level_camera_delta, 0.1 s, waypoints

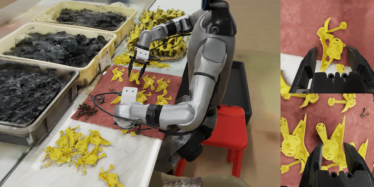R -24 652 993, -30 86 -41, -95 -29 8, 38. L -36 672 716, 4 81 58, 100 -1 -7, 55. Camera 687, 0 60 80, 100 0 0

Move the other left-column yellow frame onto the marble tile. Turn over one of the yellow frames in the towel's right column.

R500500501500500502462 L500504500500499500460
